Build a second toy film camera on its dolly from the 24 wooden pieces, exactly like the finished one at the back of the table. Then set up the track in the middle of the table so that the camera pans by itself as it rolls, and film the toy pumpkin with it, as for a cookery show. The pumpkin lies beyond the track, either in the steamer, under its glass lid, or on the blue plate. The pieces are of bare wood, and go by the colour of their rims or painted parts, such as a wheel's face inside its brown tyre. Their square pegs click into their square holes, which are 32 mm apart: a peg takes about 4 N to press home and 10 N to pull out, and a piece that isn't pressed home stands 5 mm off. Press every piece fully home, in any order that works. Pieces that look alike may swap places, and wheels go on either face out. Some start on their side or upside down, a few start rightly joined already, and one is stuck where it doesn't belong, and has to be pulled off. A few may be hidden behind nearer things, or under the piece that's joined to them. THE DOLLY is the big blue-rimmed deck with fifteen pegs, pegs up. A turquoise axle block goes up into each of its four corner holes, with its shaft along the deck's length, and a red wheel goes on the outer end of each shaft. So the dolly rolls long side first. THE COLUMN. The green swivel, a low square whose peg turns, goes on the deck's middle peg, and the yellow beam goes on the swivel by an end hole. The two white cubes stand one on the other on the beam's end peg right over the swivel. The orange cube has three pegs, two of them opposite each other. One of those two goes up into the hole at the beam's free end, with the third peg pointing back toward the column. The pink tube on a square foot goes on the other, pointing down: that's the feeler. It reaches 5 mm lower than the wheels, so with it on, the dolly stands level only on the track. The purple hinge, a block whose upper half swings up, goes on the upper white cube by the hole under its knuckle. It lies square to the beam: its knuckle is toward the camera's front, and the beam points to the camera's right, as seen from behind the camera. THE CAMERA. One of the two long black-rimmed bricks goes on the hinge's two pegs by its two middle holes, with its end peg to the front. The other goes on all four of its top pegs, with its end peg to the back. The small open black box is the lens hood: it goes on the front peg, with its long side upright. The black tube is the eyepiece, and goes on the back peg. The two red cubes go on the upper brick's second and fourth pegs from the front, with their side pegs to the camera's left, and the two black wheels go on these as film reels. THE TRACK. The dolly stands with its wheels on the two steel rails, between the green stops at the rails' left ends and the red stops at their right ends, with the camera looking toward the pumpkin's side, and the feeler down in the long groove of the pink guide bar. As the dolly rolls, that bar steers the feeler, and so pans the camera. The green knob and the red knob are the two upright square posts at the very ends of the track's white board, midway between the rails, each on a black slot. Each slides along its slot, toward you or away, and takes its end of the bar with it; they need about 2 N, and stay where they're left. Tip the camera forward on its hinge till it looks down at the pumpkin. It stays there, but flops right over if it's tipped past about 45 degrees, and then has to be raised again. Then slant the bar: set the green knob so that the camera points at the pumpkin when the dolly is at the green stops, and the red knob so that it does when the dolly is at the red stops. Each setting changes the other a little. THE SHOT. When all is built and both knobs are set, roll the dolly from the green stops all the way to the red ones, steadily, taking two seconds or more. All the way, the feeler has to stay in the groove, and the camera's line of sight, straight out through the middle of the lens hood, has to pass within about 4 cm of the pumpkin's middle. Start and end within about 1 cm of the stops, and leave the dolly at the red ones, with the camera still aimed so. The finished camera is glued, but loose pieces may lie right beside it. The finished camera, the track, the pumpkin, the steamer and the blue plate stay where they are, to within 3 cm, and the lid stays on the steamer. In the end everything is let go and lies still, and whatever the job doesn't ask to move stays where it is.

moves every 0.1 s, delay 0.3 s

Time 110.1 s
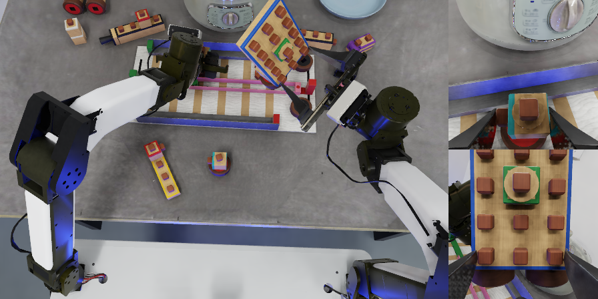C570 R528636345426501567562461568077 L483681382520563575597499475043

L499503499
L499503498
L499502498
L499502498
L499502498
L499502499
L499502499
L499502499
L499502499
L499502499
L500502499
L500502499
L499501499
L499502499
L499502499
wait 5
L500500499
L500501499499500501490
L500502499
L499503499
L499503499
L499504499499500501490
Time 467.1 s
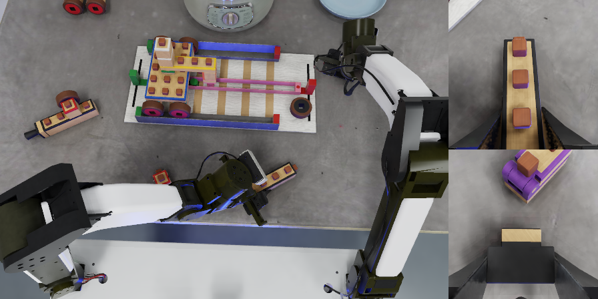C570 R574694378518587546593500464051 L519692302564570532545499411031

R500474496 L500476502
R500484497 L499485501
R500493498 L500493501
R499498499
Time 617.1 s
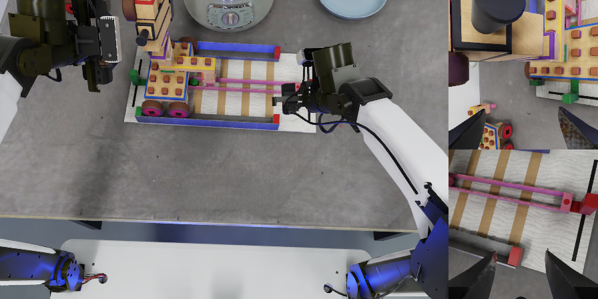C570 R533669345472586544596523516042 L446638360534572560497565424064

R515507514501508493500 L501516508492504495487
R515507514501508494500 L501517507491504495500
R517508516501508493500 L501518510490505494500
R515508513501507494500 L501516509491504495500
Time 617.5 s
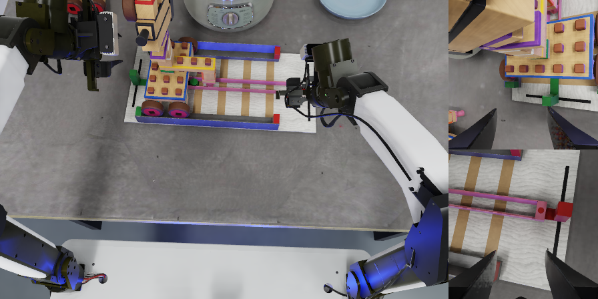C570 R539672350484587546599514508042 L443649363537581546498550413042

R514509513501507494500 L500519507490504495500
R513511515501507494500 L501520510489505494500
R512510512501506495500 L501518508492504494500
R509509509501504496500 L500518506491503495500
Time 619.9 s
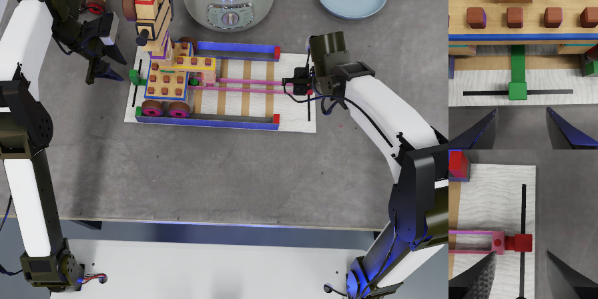C570 R548681361502587549600501495042 L435681371547588495493498400041

R502502500 L506495505503501497500
L506493505503501497500
L506495504503501497500
L506496504503501497500
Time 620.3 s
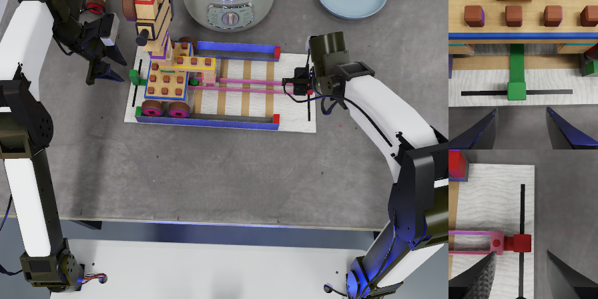C570 R548681361502587549600501494042 L435681371547588495493498400041

L507496504503501497500
L506495504503501497500
L506495504503501497500
L506495504503501497500
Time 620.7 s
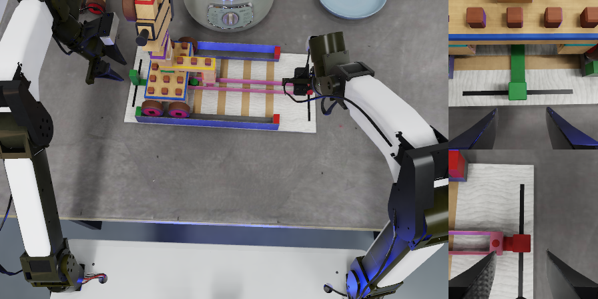C570 R549681361503587549600500494042 L435681371547588495493498400041

L506495504503501497500
L506495504503501497500
L506495504503501497500
L505496504502500498500
L503497503
L502497502
L502498501
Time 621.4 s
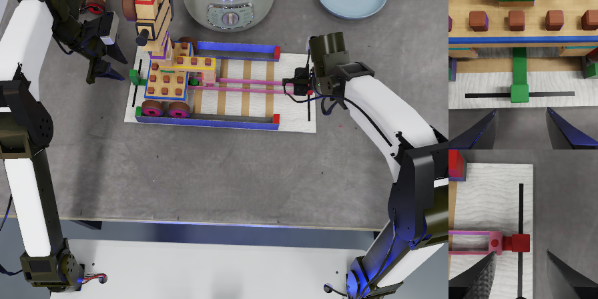C570 R549681361503587549600500493042 L436681371548587496493499400041

L502498501
L502498501
L502498501
R500502501 L504499501
R500504502 L506500501501500499500
R500508504 L510503501
R500510506 L511505501502500498500
R500507505 L509503502
R500505504 L506503503
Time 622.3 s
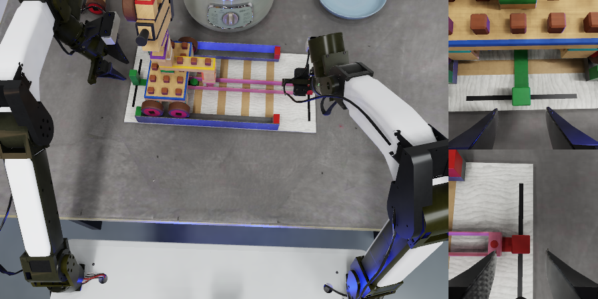C570 R549682361503587549600500493042 L437681371549587496493500400041

R499504504501499500500 L506503502
R499505505 L507504501
R499505504 L506503501
R499505504 L506503502
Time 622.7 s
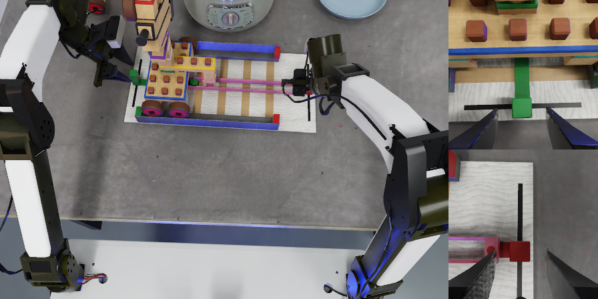C570 R549686363503587549600500493042 L440684371550587497493501400041

R499505504 L505504502
R499503503 L505502501
R499500502 L503500501
R499499502 L502499501
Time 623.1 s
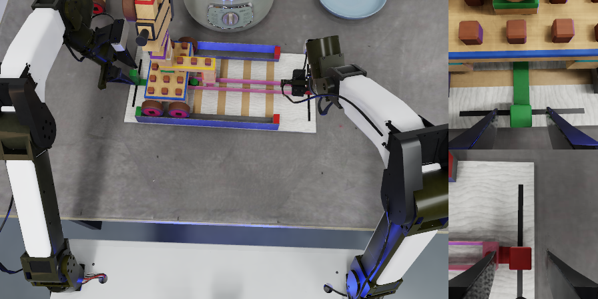C570 R549688364503587549600500493042 L441686371550587497492501400041

R499500502501499500460 L502498501500500499460
R499499501501499500460 L502498501500500499460
R499499500500499500472 L502498502501500499475
R500500499500500500483 L502499501500500499484
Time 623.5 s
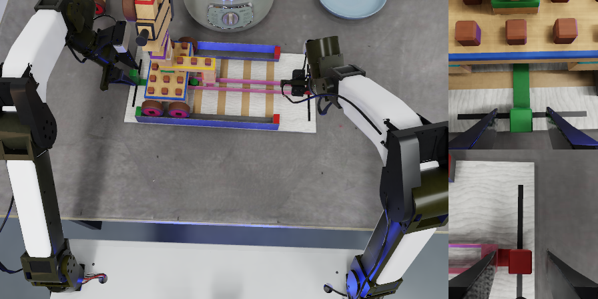C570 R549689365503587549600500493035 L442687371550587497492501400033

R500500499500500500483 L502499501500500499483
R500500500500500500483 L502499501501500499483
L502499501
L502499501
L502499501
L502499501
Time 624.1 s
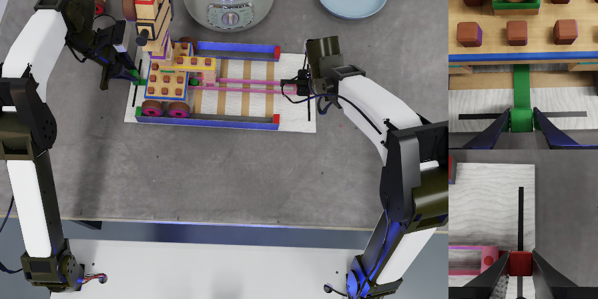C570 R549689365503587549600500493018 L442686371550587497492501400018

L502499501
L502499501
L502499501
L502499501
L502499501
L502499501
L502499501
L502499501
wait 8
L501499499
R500500501 L501499498
R500500503 L501499495
R500500504 L501500492
R500500506 L501500490
R500500508 L501500488
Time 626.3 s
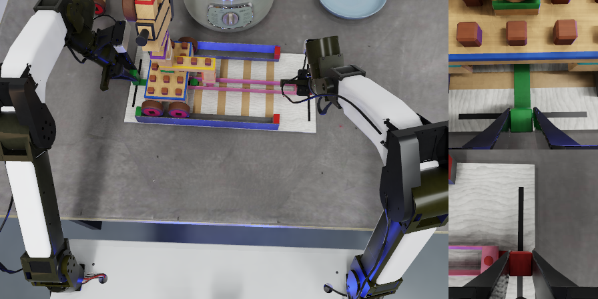C570 R549689365503587549600500493018 L442686371550586498493502400018

R500500509 L501500487
R500500508 L501500487
R500500508 L501500487
R500500508 L501500487
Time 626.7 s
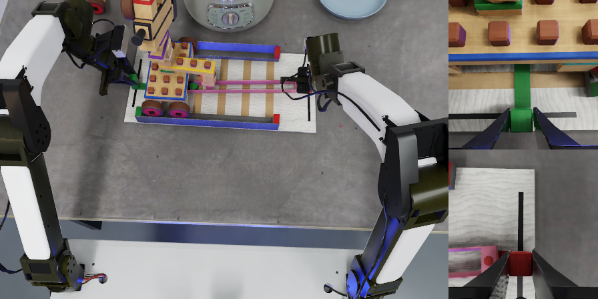C570 R549689367503587549600500493018 L441686368550586498493502400018

R500500505 L501500491
R500500505 L501500492
R500500506 L501500490
R500500506 L501500490
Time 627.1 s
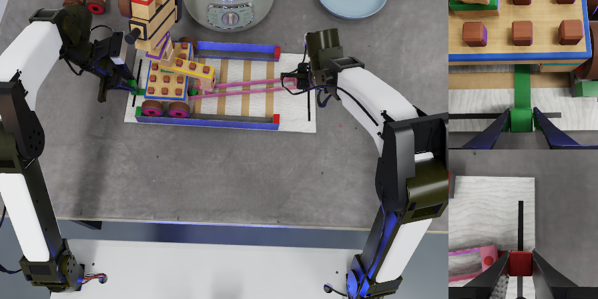C570 R549689369503587549600500493018 L441686364550586499493502400018

R500500506 L501500490
R500500506 L501500490
R500500504 L501500492
R500500503 L501500494
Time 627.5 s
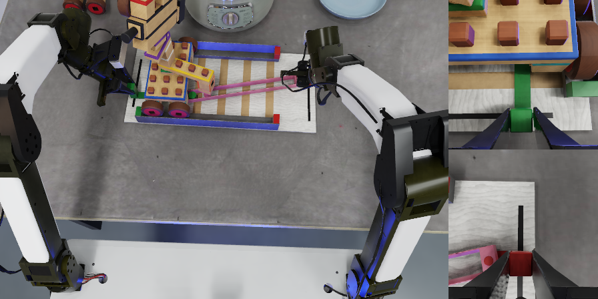C570 R549689371503587549600500493018 L441686361550586499494502400018

R500500503 L501500494
R500500503 L501500495
R500500502 L501500496
R500500502 L501500496
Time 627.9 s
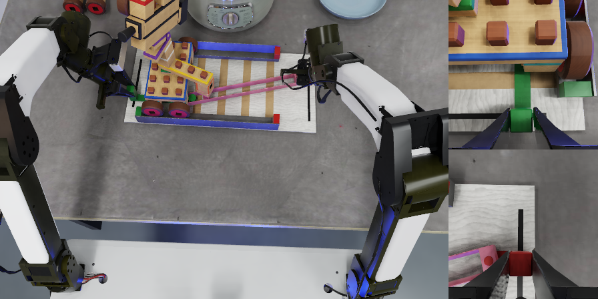C570 R550689372503587549600500493018 L441686360550586499494502400018

R500500502 L501500496
L501500496
L501500496
L501500496
L501500496
L501500497
L501500497
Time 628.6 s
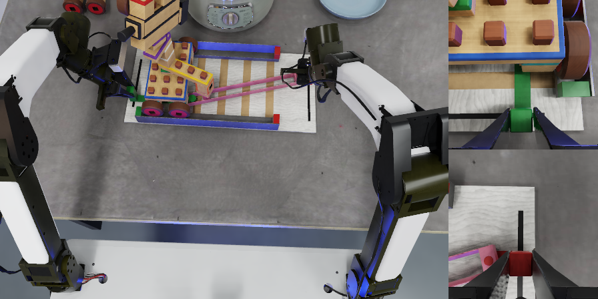C570 R550689372503587549600500493018 L441686359550586499494502400018

L501500498
L501500498
L501500498
L501500498
L501500498
L501500498
L501500498
L501500498
L501500498
L501500498
L501500498
L501500498
L501500497
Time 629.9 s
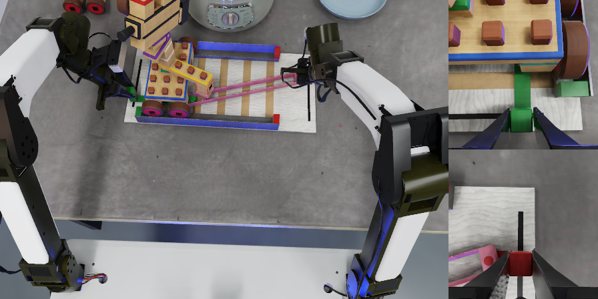C570 R550689373503587549600500493018 L441686359550586499493502400018

L501500497
L501500498
hold
hold
hold
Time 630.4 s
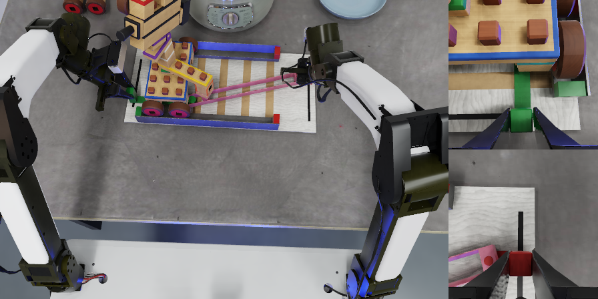C570 R550689373503587549600500493018 L441686359551586498493502400018

hold
R499500500500499500523 L501500499499500500523
R499500500500499500523 L501500499499500500523
R500500500500500500517 L498501500499499502518
L488504504500497506500
L485505505500496506500
L485505505500496506500
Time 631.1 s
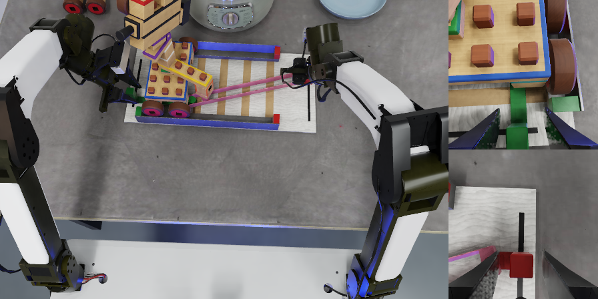C570 R549689373503587550600500495038 L445685357555584496489502401038

L485505505500496506500
L485505505500496506500
L486505505500496506500
R500499498 L488503504500497506500
R500498498 L493501503500498504500
R500494496 L492496504501498502500
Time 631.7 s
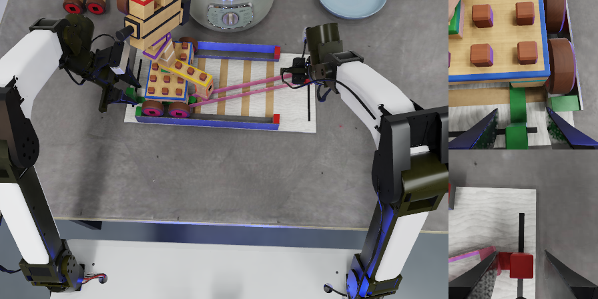C570 R549689373503587550600500494039 L444686357554584496490502401040

R500490494 L490492504
R500484490 L487485503
R499481487 L485480502
R501478484 L486476500502497500500
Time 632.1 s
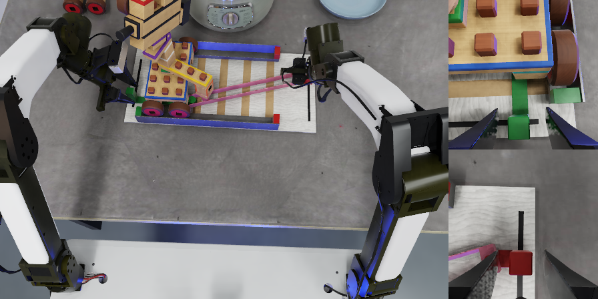C570 R550688372503587549600500494039 L442685358552585497491502400040

R503477482501499500500 L488475499503495498500
R506479480503497500500 L494475499504492495500
R508480480505495500500 L498477498504489493500
R509481481507493501500 L503478498505486490500
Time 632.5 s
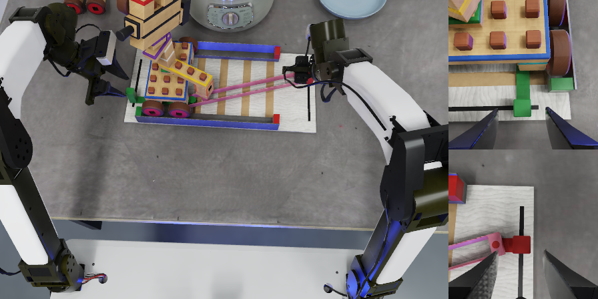C570 R549680368502586550600501494039 L438677359554584500494504400040

R509481481508492501500 L506478500506484489500
R509481482509492501500 L507478502507482488500
R509481482509492501500 L507477502507482488500
R509480482510491501500 L507476503507482488510
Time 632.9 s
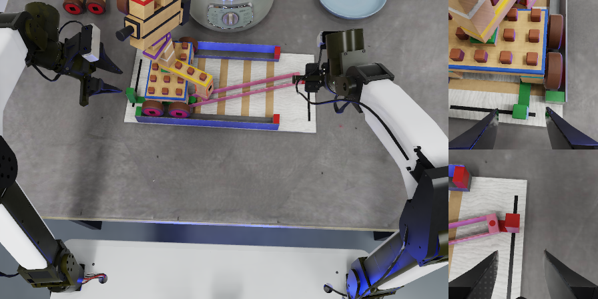C570 R553673359499583555600501499039 L439668356562577511507509401040

R509480482510491501500 L507476504508482488510
R508480482509491501500 L507476504508482488505
R508480482509491501500 L507474504508482488500
R508481481509491501500 L507473504508481487500
